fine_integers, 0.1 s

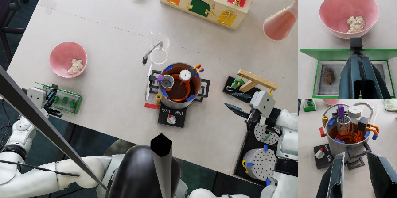R 306 -137 211, 13 90 -42, 99 -14 0, 26. L 147 387 91, 83 8 -55, 10 -100 0, 0. Camera 87 24 936, 18 7 -98, 38 -92 0
30618,-13664,21067,-16448,-14245,-10544,2564,14699,38687,9119,-27186,-1347,-14710,0

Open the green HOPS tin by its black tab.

30622,-13648,21058,-16435,-14246,-10556,2590,16017,38948,9754,-27082,-1421,-14823,0
